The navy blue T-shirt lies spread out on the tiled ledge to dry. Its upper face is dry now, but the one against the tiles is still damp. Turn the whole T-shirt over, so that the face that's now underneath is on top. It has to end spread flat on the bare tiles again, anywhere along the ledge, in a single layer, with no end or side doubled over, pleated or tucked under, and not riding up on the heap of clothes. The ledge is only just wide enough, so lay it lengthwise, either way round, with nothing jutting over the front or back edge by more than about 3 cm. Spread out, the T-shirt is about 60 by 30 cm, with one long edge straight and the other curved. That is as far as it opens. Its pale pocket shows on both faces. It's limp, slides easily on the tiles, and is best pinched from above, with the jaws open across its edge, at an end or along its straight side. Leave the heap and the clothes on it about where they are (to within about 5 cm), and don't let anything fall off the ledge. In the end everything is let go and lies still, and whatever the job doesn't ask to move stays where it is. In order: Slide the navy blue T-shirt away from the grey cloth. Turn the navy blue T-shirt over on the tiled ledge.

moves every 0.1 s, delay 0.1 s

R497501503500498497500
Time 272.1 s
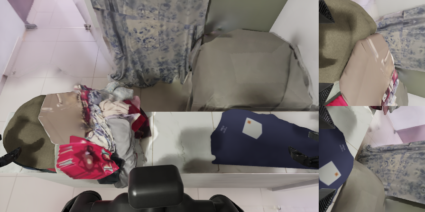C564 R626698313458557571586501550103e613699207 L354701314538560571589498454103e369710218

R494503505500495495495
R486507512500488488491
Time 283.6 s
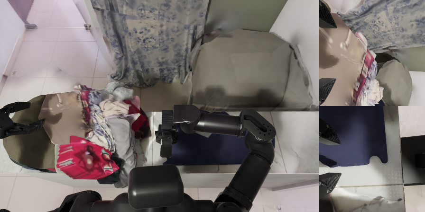C564 R506759328499600500400499508054e589685308 L382687341550562561572510431090e361694238

R540479492501514502500e540483466 L563487527501513505493
R541482492502515502500 L564491523501513505495
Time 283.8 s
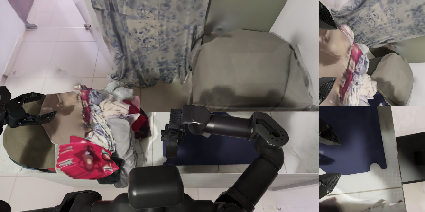C564 R513754326498600500401498517054e596682302 L394684347553563557565513425086e360688244

R543486491502515502500 L565495518500513505493
R543488490501516502500 L567496516499512506495
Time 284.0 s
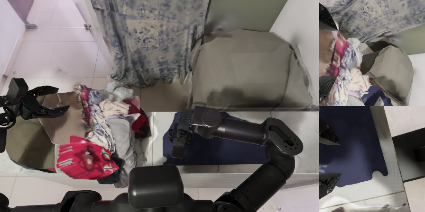C564 R521751324497600501404496527054e604681295 L407682351556564553558515420083e360681250

R543489489501517503500 L568500510497512506494
R543489488502517503500 L570502505497512506495
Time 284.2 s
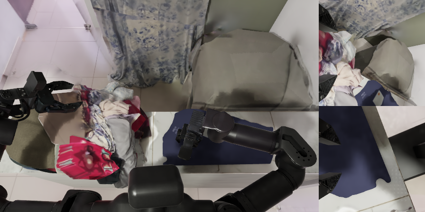C564 R530749322495600502408495538054e611681286 L420682354558567547550516415079e362675257

R544491488502518502500 L569508501497511506493
R543492488502518502500 L569511499497511506495
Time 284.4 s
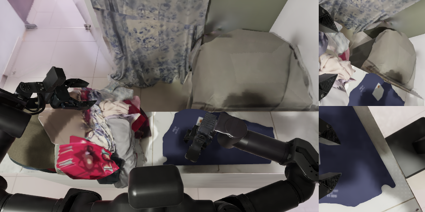C564 R539747320494600503413493549054e617681275 L434682355559570541543516411076e365668263

R543492488502518502500 L568515493496511507493
R544493488502519501500 L568517489496511507495
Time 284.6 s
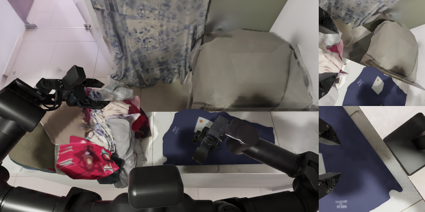C564 R547746318493600505420491559054e621683264 L448685355559573535536516408073e368662270

R544494488502519501500 L566521483495510507493
R544495489502518501500 L563525480495510507495
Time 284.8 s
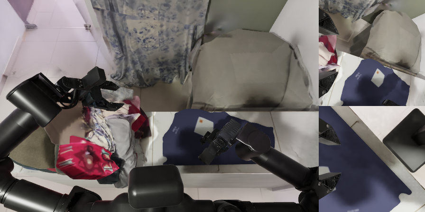C564 R556745315493600507428490569054e623684253 L461688353558576529529514405069e374657277

R544496490502518501500 L560528476495509508493
R544497490502518500500 L558531473494509509495
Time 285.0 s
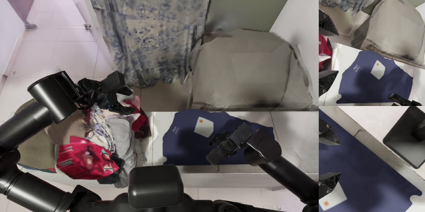C564 R565744313493599509438489577054e624686242 L473693349556580523522512403066e380653284

R545498490501517500500 L553534468494509510493
R545499490501517500500 L550536465495508510495
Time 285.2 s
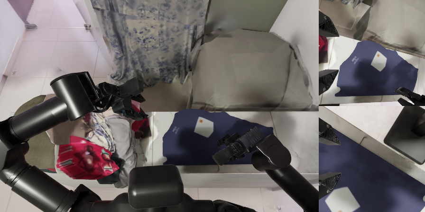C564 R573744311494599510447488584054e623687233 L485699343552584516516509402062e387650290

R546501491500517499500 L544538460494508512494
R546503490500516499500 L539540456494508514495
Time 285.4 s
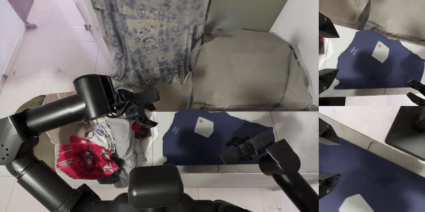C564 R582744310495599511457488590054e621688225 L494706336547588510511506401059e396647295

R545506490500515498500 L533543455495506514500
R546507489500516498500e491493477 L529546455496506513500
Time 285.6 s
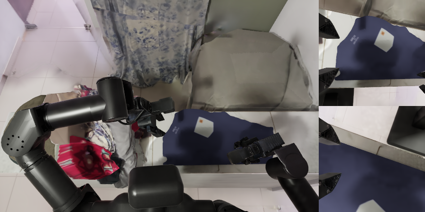C564 R591745308497599511467489594054e620689220 L502714328539592505506502400056e406644300

R544509489499515499500e493489482 L524551460498504508500
R545511489498515498500 L520556463499502503500
